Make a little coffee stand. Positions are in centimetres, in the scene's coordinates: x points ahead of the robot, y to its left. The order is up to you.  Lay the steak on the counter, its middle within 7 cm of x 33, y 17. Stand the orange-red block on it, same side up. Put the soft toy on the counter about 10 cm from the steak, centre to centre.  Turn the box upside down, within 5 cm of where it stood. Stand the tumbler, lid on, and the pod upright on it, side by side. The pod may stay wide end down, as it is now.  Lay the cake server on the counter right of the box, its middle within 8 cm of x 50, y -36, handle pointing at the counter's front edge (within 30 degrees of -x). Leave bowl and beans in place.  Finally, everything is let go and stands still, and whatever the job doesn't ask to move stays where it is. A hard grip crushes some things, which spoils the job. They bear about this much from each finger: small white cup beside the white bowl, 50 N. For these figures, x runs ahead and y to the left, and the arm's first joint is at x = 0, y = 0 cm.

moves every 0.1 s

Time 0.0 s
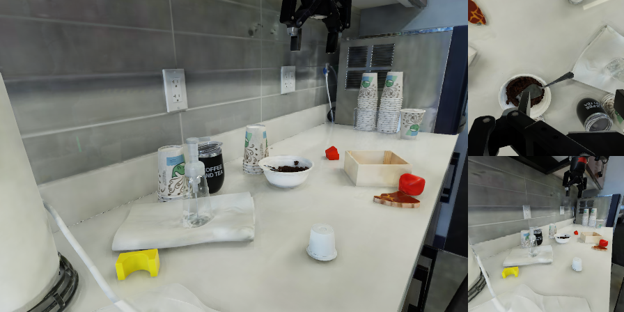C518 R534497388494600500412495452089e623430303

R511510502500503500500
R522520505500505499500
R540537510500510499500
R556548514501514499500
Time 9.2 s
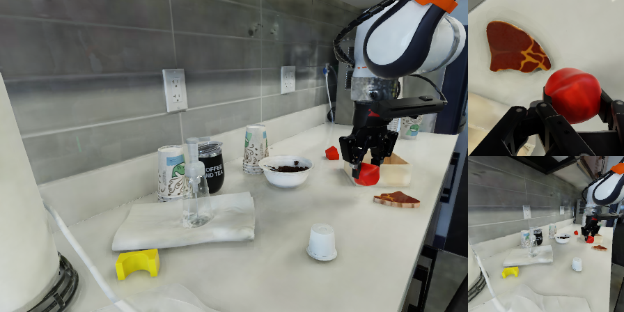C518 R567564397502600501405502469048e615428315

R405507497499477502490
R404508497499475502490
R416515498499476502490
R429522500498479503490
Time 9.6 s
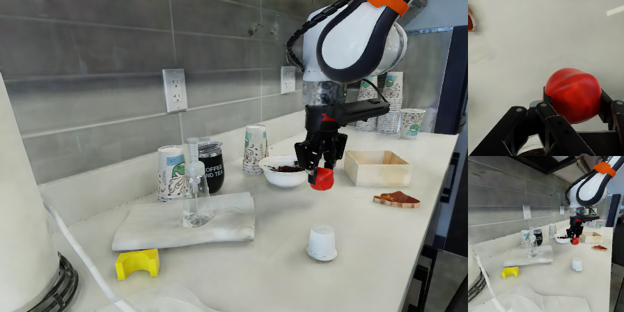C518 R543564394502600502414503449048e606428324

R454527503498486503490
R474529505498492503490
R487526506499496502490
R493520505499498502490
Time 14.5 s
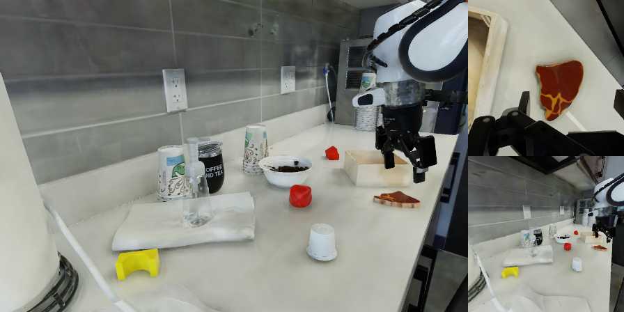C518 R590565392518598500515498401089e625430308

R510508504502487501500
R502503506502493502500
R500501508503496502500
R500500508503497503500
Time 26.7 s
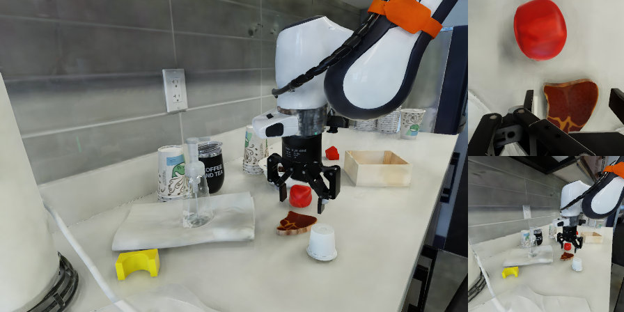C518 R529570378505599512577504436080e603429324

R550422518492526515492
R561434520491528518486
R568447520490528519492
R573466521490526519487
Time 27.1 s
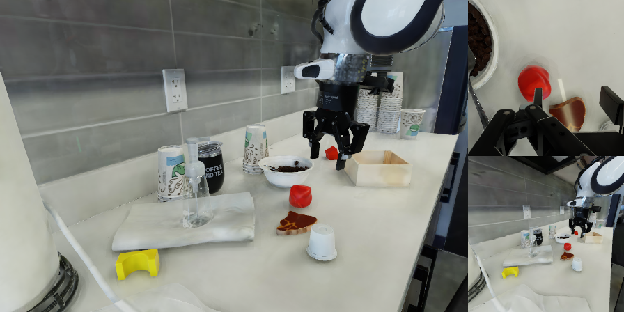C518 R546551389492599507553510416063e625429312

R573478522490525518493
R572489523490523518489
R569495525490522517494
R567500527490522518488
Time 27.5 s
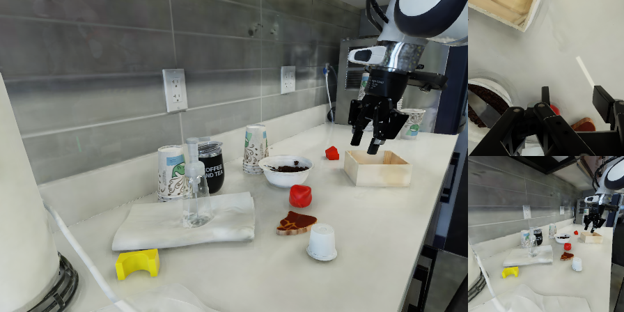C518 R570548400478597505526511404050e637433304

R566504529490523518493
R561509529490524519488
R556513531491524519493
R545514529493520515490
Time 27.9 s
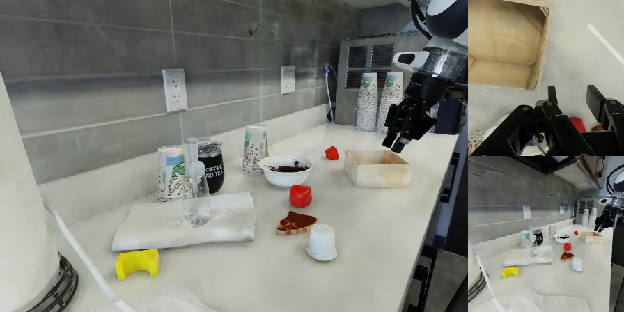C518 R591551408461592505498505400037e640434303

R536515528494516512495
R520511520496509507500
R506506515498503504500
R497502510
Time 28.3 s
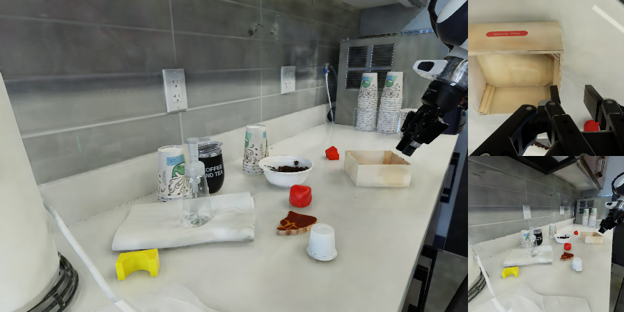C518 R599555412456590507486500401033e640433308

R492500508
R493499507
R493498507
R496498506
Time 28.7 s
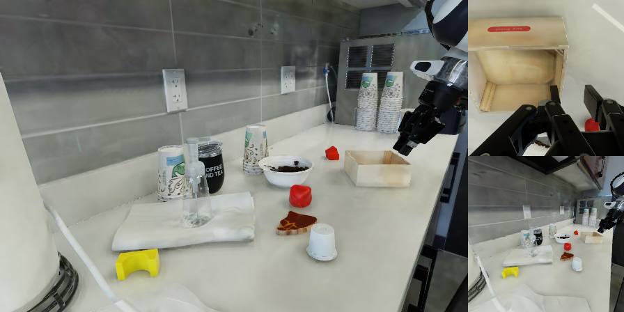C518 R598554413455589506486500401033e640433310

R498499504
hold
hold
R499500498
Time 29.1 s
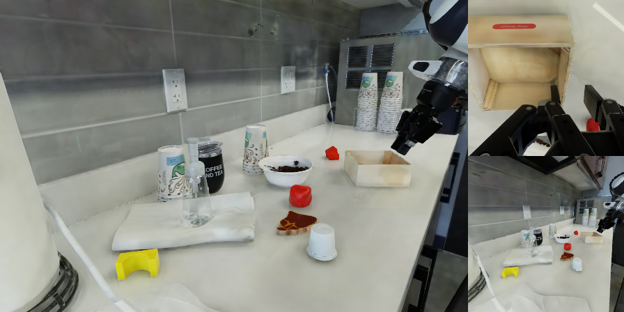C518 R598555415455589506487501401033e639433311

R499499498
R499499498
R499499498
R499499498
R499499498
R499499498
hold
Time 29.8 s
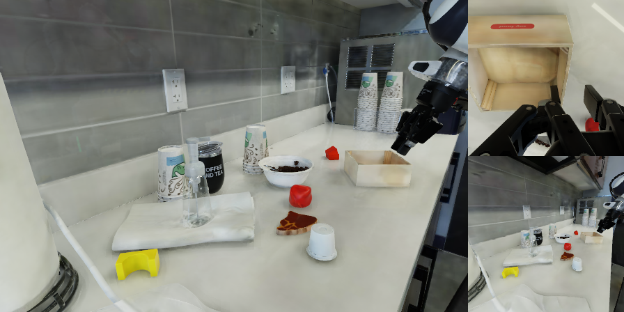C518 R598555414455589506487500401033e639433311

hold
hold
R496511500
R492523500
R490531501
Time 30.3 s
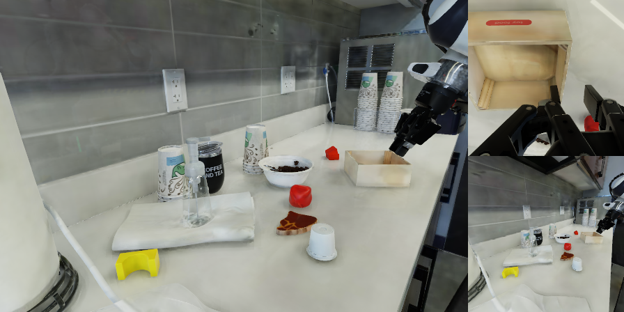C518 R596555414453588505488499401033e639433312

R492537502
R495534502501500496500
R499530503501500495500
R502521503501501496500
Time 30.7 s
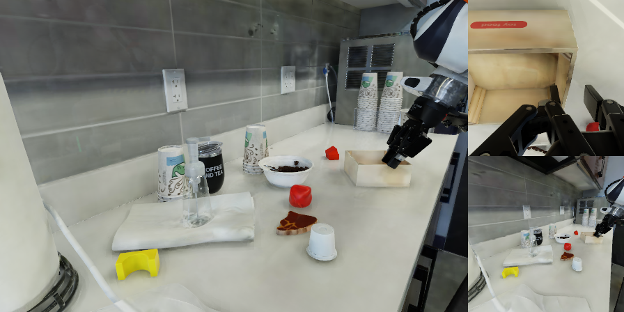C518 R592564414452588504488498401033e637432321

R505514503502501496500
R506509504502501497500
R506506504502501497500
R505505504502501498467
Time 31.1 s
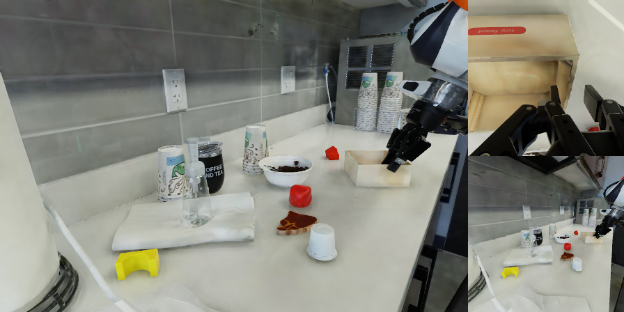C518 R592565414453588504488498401032e635431323

R504505504502501497467
R503505503502501498470
R502504501501500498479
R501504499500500499489
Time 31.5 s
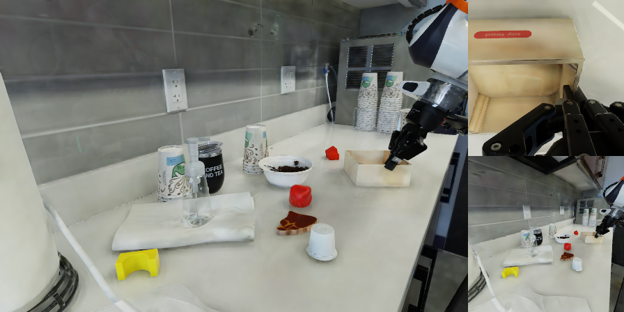C518 R593566415454589506487500401005e635431324

R501503498500500499495
R501503498500500499495
R501503498500500499495
R501503498
R501503498
R501503498
R501503498
R501495498
R501487498
R501480498
R501473498
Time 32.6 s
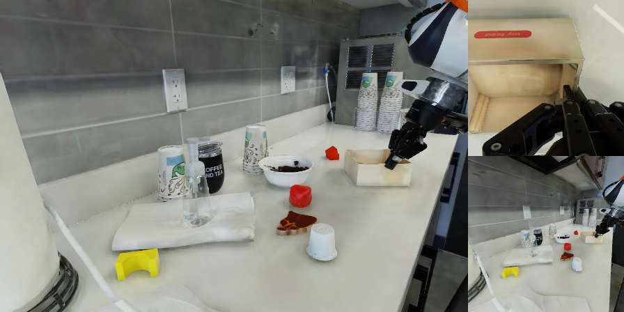C518 R593565415456589506488500401005e634431323

R500475497
R500478496
R500483496
R500487495
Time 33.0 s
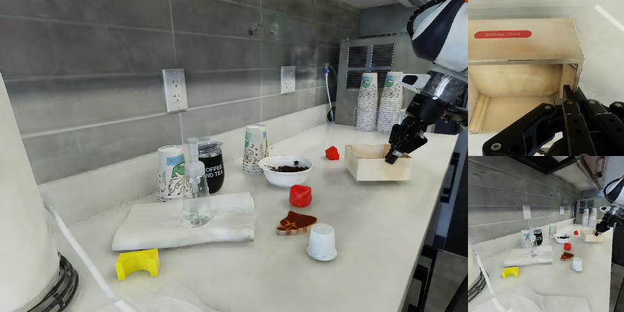C518 R593562416456590507487502401005e636431320

R500489494
R500489494
R500490496
R500492498
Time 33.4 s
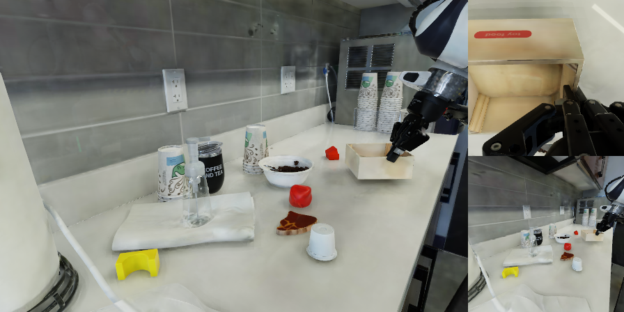C518 R594560415455589506487500401005e637432318

R499495499
hold
hold
R500503499
